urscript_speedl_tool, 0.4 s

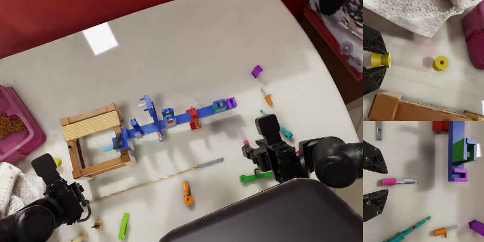R 232 866 136, -9 92 37, 94 -5 34, 29. L -359 882 -14, -35 93 8, 80 26 54, 21. Camera 942, 0 97 24, 100 0 0

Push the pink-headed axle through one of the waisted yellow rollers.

speedl(in_tool([-0.019, -0.004, 0.023, -0.01, 0.18, 0.01]), a=5) # right
rq_move(177) # right
speedl(in_tool([0.000, 0.000, 0.000, 0.00, 0.00, 0.00]), a=5) # left
rq_move(255) # left
